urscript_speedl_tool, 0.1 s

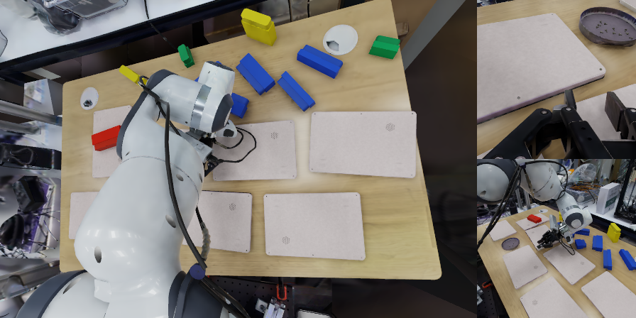R -343 661 28, -47 52 -72, -86 -7 51, 37. Camera 700, -28 95 11, 96 28 0

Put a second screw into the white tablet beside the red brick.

speedl(in_tool([0.067, 0.020, 0.018, 0.22, -0.90, -0.64]), a=5)
rq_move(147)
